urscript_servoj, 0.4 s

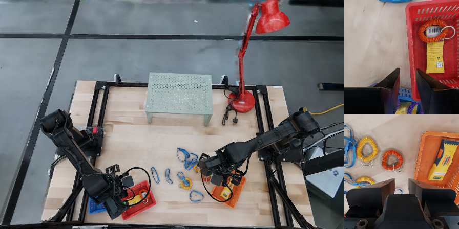R joints 23 99 69 -51 -8 -43, -146 -152 90, -18 9 -98, -42 -91 -1, 20. L joints -50 96 65 -56 -14 -73, -212 242 88, 11 -20 -97, -93 -37 -3, 20. Camera -300 40 1019, 43 0 -90, 2 -100 1
servoj([0.4081, 1.7264, 1.1995, -0.8891, -0.1346, -0.7419]) # right
rq_move(192) # right
servoj([-0.8656, 1.6819, 1.1361, -0.9763, -0.2373, -1.2682]) # left
rq_move(192) # left

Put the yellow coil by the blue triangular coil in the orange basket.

servoj([0.0734, 1.7750, 1.0902, -0.7005, -0.3529, -1.2831]) # right
rq_move(190) # right
servoj([-0.6543, 1.9025, 1.4218, -0.9426, -0.4065, -1.1517]) # left
